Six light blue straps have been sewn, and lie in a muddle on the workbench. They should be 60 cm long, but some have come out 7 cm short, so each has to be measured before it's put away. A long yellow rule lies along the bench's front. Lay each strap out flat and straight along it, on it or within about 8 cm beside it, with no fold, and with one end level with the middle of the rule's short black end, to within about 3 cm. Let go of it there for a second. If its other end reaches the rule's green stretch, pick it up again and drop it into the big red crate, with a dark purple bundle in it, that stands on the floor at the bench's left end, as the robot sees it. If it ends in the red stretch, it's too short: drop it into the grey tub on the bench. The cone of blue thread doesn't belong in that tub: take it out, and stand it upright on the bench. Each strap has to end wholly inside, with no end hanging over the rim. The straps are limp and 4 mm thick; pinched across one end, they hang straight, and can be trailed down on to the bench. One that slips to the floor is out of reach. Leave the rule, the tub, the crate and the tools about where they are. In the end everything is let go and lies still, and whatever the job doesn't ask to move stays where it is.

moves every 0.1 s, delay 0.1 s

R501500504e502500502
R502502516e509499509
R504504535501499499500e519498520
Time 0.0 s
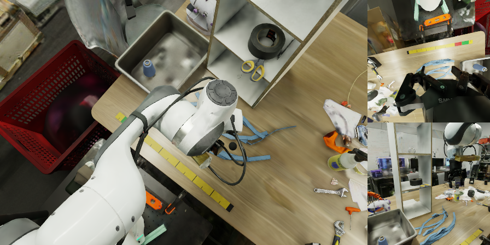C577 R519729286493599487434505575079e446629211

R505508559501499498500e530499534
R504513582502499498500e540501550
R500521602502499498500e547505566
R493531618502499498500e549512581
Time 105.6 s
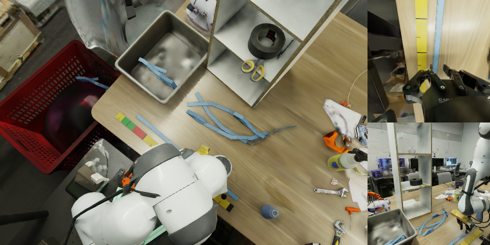C577 R527819272498600499562502578036e496652249

R442489545501504498500
R449492540501504498500
R464502528501504498500
R476512520501504498500
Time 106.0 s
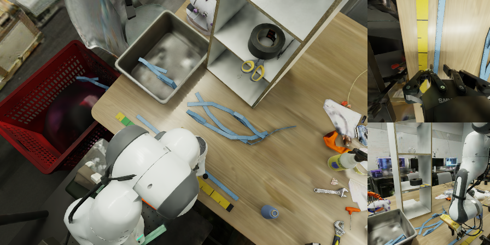C577 R511818285498600498562502578036e488651258

R489518510501504498500
R497523504501504498500
R502523502501504499500
R504522503501504499500
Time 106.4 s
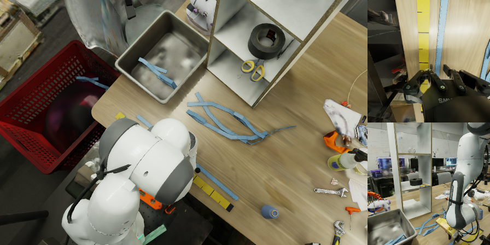C577 R507822286499600498562502578036e485654263

R505519504502504499500
R505516505502504499500
R505511505502503499500
R504508505502503499500
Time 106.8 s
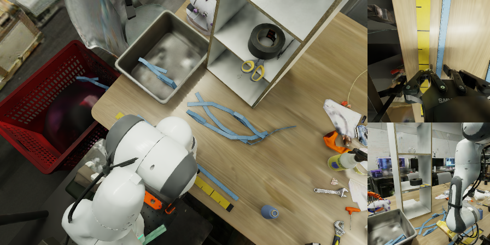C577 R507826286499600498562502578036e487657265

R504505505502503499500
R504504504502503499500
R503504504502503499500
R503504504502503499500
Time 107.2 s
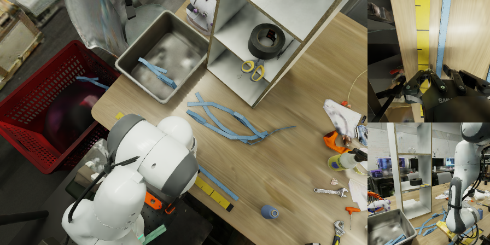C577 R508826286499600498563502578036e488658266

R502504503501503500500
R501503503
R501502502
hold
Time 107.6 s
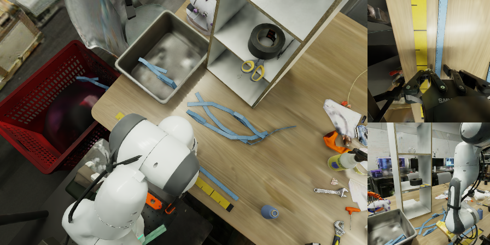C577 R508827287500600499565501576036e489659266

hold
hold
hold
R500499499500499500465
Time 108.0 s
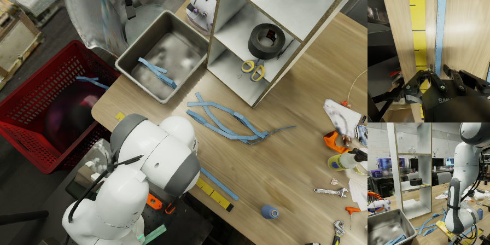C577 R508828287499600500565501576036e489659266

R500499499500499500465
R500499499500500500468
R500499499500500500477
R500499499500500500481
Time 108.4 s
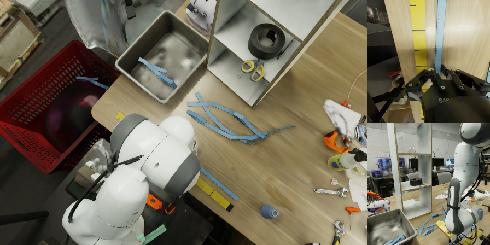C577 R508828287499600500565501576019e489659266

R500499499500500500481
R500480499500498500481
R500461499500497500490
R498433500500495500490
R495409498499494500490
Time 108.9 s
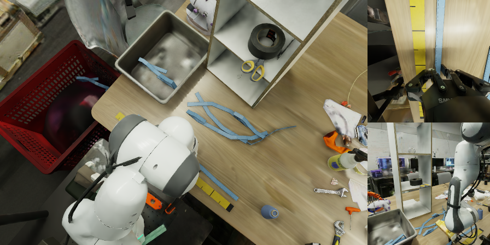C577 R510820289500600500562500578019e483652260

R485395501499494500490
R472390506499493501490
R453396514500493501490
R441405518500493501490
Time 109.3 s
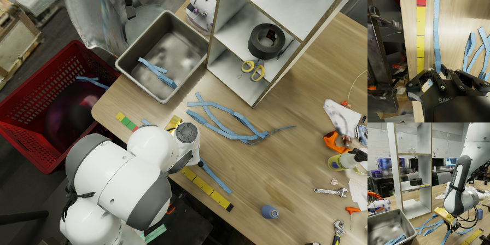C577 R507796293500600500557500582019e469638245

R433418522499494501490
R431428525499495500490
R429436529499495500490
R430441532499495499490
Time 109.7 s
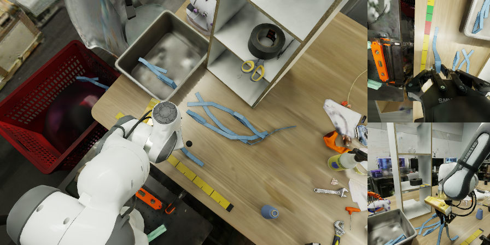C577 R487774304499600501550500586019e455630225

R431446536498495499490
R431449540498495499490
R429455545498496500490
R428460548498496500490
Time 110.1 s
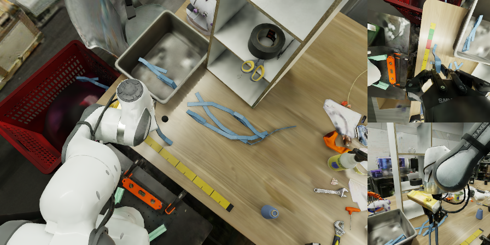C577 R467760316500600502543498590019e449629217

R427469552498497501490
R426476555497497501490
R426487558496497501490
R426494561496496501490
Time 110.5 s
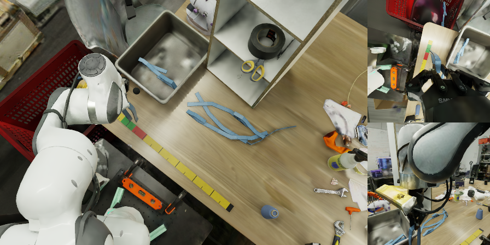C577 R442749333500600503536497593019e447630225

R426502564496496500490
R427507566496496500490
R429510568496496498490
R431511569496496498490
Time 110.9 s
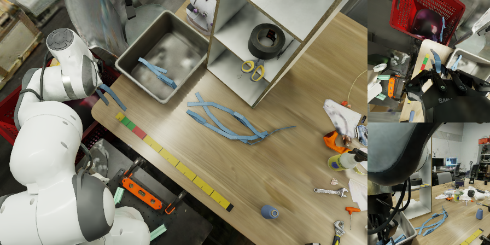C577 R422749348497600503530498595019e446633239

R431512570496496497490
R431512571497496497490
R431512572497497496490
R430512572498497496490
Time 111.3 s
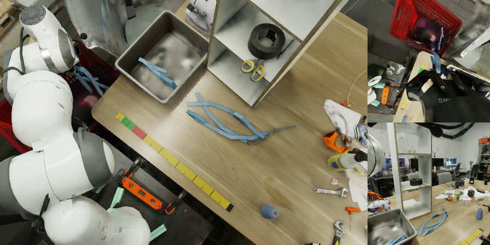C577 R397752368496600501522500598019e441644261

R432512571498497496490
R434512569498497496490
R448512558499498496490
R461511549499499495490
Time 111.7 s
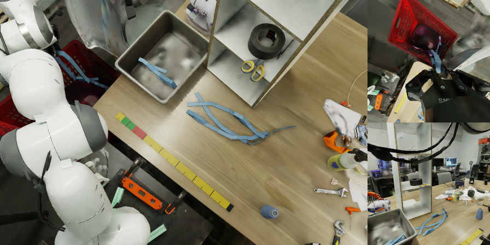C577 R380753382496600500516501599019e434657275

R477509536500501495490
R487506527500502495490
R495503518500502495490
R500502511500502494490
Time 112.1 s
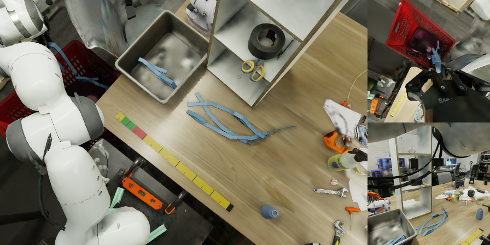C577 R373755390495600499515502599019e429668283

R502501507501502494490
R502502505501501494490
R503502503501501494490
R503502502501501494490
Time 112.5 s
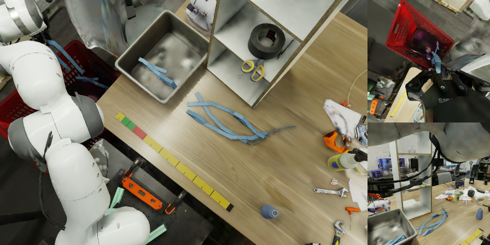C577 R373755391496600499515501599019e428671284

R502503502501502495490
R501502501500502496490
hold
hold
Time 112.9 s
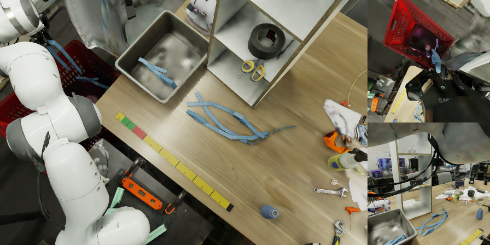C577 R373756391500600499516501599019e426672284

hold
hold
hold
hold
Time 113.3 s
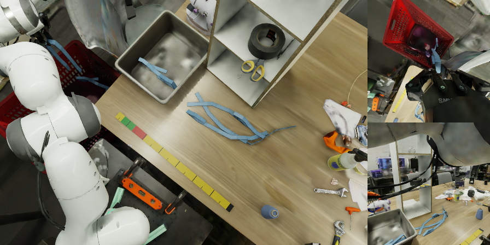C577 R374755392501600500517500599019e426673284

hold
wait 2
R500500499500500501514
R500500499500500501513
R500500499500500501513
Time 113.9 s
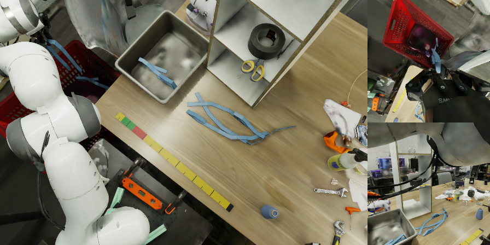C577 R374755392501600500517500599026e426673284

R499500499500500501506
R508501491
R516502483500501501500
R539508475500503501500
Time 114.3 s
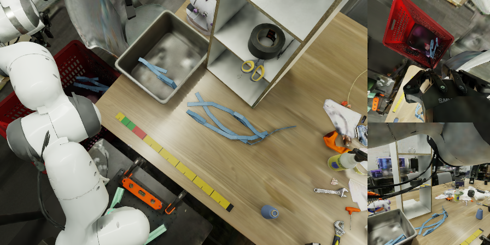C577 R375756391501600499517501598032e428671284

R558512468500505501500
R574516461500507501500
R583519455500508501500
R586520451500508501500
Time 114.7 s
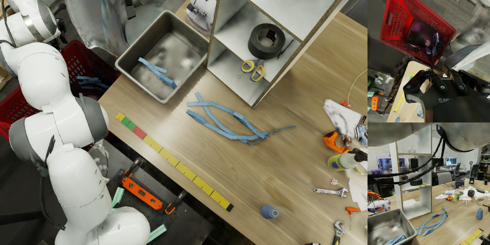C577 R396763385501600499524501597032e437660278

R587520449501507501500
R586520449501507502500
R584519450501506502500
R583518452501506502500
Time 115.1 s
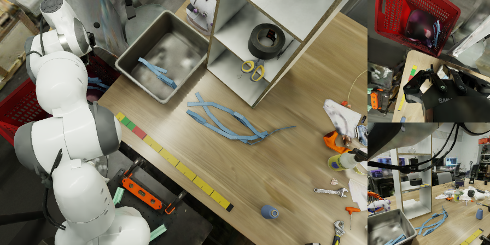C577 R422771374501600498532502595032e446651271

R582518454502506502500
R581518456502507502500
R580518457502507502500
R579518458502507502500
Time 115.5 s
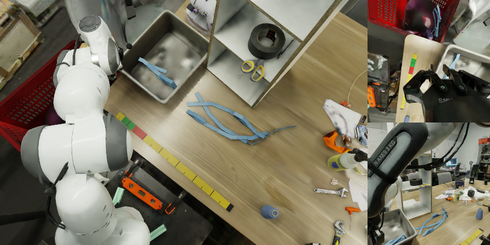C577 R445778364501600497539502592032e452646266

R579518460503506502500
R579518461503506501500
R579518462503506501500
R578517463503506501500
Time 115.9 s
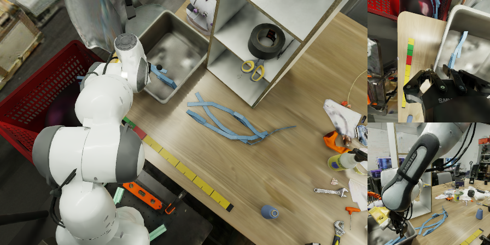C577 R473786352501600497546502589032e460645263

R577517464503507501500
R578518465503507501500
R578521467502506501500
R577528469502506501500
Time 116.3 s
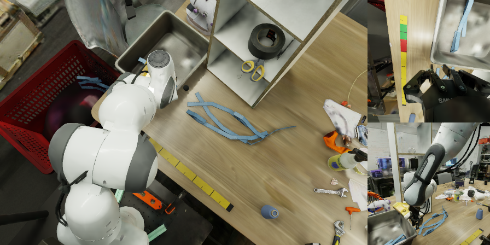C577 R498792340500600497553502585032e468646262

R577534471502506501500
R571541475502506501500
R567545478502506500500
R553540488502504500500
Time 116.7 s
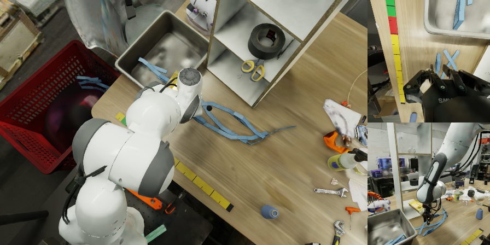C577 R516801331499600497559502581032e476650264

R540533495502503500500
R527522501503502500500
R518514505
R512507506
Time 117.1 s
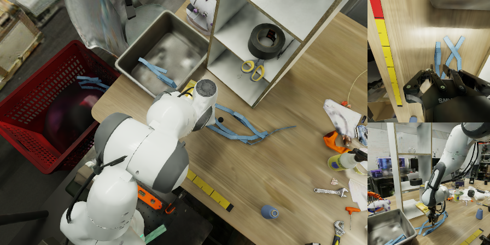C577 R526809327499600498561502579032e482655267

R508503506
R506501505
R505501505
R505501504
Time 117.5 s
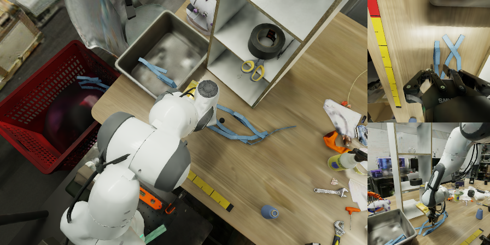C577 R527810328499600498561502579032e483657267

R505501503
R504501502
R502501501
hold
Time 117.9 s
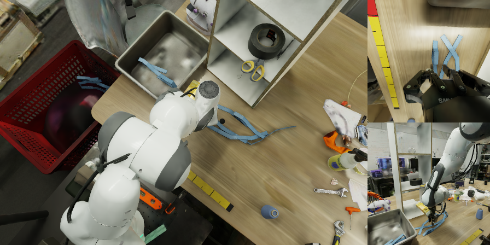C577 R528810329499600500561500579032e483657268

hold
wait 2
R493510505499497500500
R487521510499494499500
R485528512500494499500
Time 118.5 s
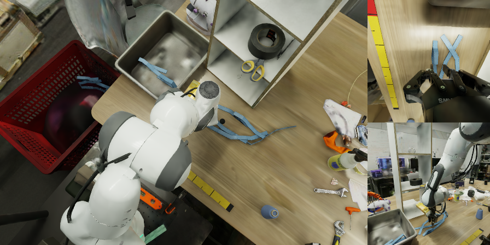C577 R527811329499600500560501580032e484659269

R485532513500494499500
R490530509500496500500
R495527506499497500500
R499521504
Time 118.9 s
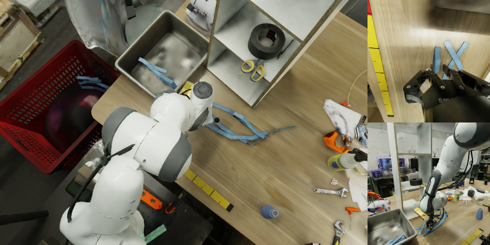C577 R523821332499600500556501583032e484664274

R501517503
R500513503
R500510503
R500506502
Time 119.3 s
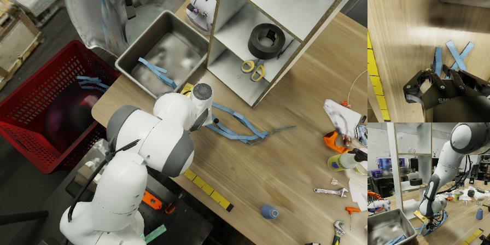C577 R523825332499600499556501583032e485667275

R500503502
R499501502
hold
hold
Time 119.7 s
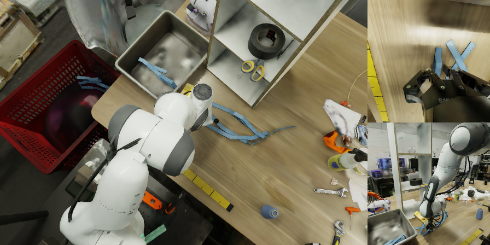C577 R523826333499600500556501583032e486668276

hold
hold
hold
hold
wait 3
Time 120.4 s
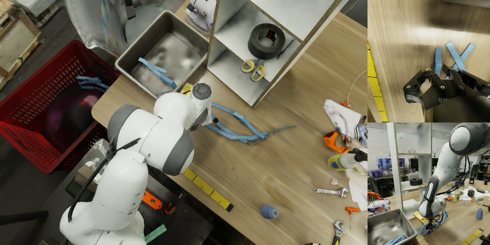C577 R523826333499600499555501583032e485668276

R501500499500500499468
R501500499500501500468
R501500499500501500471
R501500499500501500480
